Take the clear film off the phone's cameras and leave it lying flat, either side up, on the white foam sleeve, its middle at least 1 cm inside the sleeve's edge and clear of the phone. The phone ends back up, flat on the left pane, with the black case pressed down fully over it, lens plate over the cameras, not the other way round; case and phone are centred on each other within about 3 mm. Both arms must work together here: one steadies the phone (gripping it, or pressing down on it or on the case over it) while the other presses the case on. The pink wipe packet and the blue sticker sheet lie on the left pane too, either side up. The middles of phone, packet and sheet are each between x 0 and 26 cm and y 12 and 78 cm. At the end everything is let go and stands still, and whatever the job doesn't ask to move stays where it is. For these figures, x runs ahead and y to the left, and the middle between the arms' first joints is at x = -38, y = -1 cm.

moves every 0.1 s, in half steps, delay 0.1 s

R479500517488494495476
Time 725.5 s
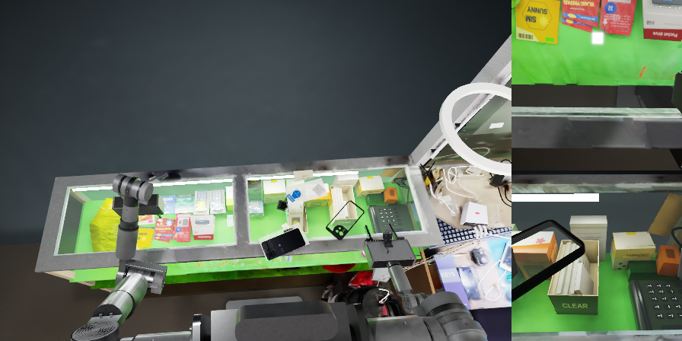C564 R610810342496540591600500505080e627783196 L395803349498600500600502508080e392781292

R462496536477486489476 L500506494
R442484560469480486491 L500506494
R431484574463476482500 L500504496
R428474586465474482500
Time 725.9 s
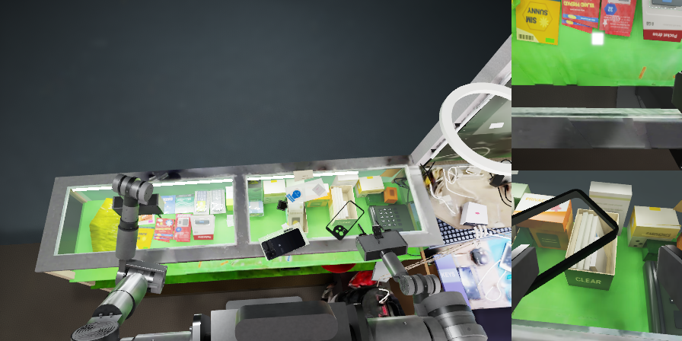C564 R598814348489566575598493521058e624793220 L395803349498600500600502508080e392781292

R428474588465476482500 L500504498
R426474588463476482500e440506753
R420474587463474484500
R420474587463474484500
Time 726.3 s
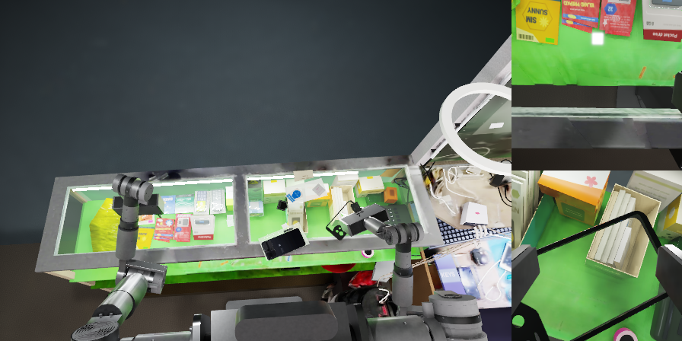C564 R582814362487587547590490543058e614797268 L395803349498600500600502508080e392781292

R423478581461474482500
R421480579459476481500
R421476579461476484500
R432492568467478486500
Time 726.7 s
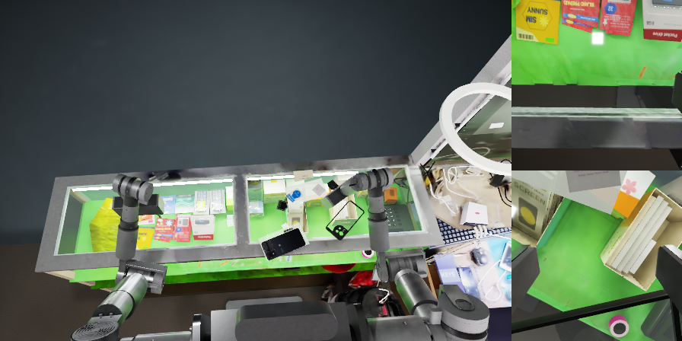C564 R567814376494599514579496562058e600783303 L395803348498600500600502508080e392781292

R440508558471482488500
R464526532482490493500
R483538513494496498500
R496528500
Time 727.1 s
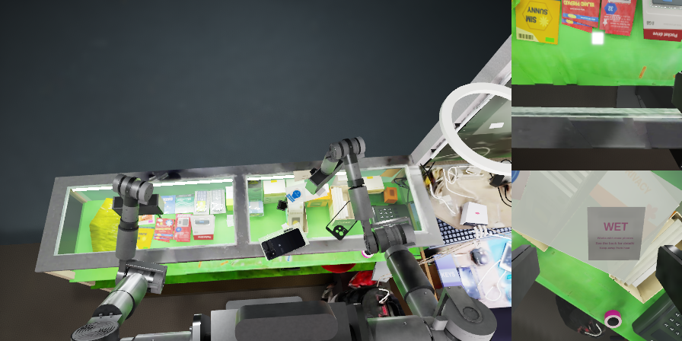C564 R559821384499600500573501569058e591770317 L395803348498600500600502508080e392781292

R500506498
hold
R502496502
R502496502
hold
R506502506
R509508513
